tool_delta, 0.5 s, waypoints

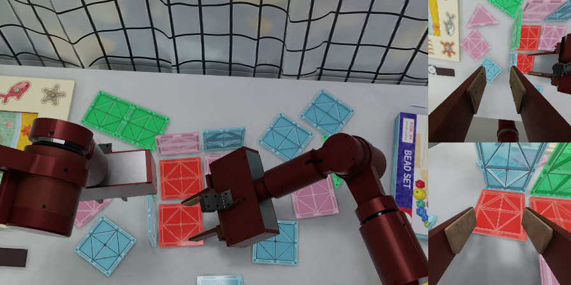R -33 894 261, -76 64 -16, -20 0 98, 55. L -147 751 258, -1 99 14, 100 0 9, 27. Camera 917, 0 91 41, 100 0 0

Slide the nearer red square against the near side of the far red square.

R502506501504500497500 L500500500500500500499
